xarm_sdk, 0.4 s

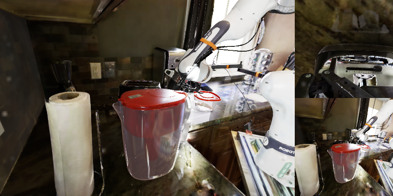R 517 -138 55, 41 8 -91, -29 96 -5, 88. Camera 328 607 399, 33 -87 -36, -93 -37 3
arm.set_servo_cartesian([517.1, -138.5, 54.5, -176.7, 24.5, -161.7])
arm.set_gripper_position(849)

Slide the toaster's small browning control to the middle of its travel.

arm.set_gripper_position(461)
